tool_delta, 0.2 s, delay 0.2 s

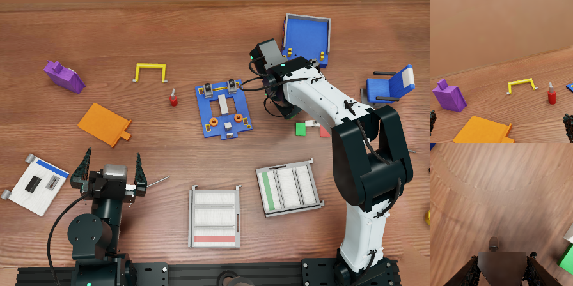R 194 845 408, 33 90 29, 52 8 -85, 30. L -206 713 219, 2 8 100, 97 24 -3, 90. Camera 899, 0 95 33, 100 0 0

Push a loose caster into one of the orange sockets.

R465476457508459518489 L500500500
